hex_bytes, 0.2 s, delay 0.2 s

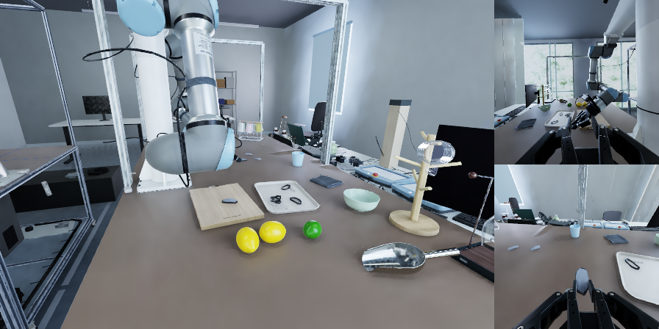R -50 355 1205, 73 58 37, 45 0 -89, 29. L -154 185 1447, 29 0 -96, -96 0 -29, 46. Camera 464, 0 31 95, 100 0 0

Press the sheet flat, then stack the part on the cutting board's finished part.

6C29307957697B386EFF08008008008008008007A6
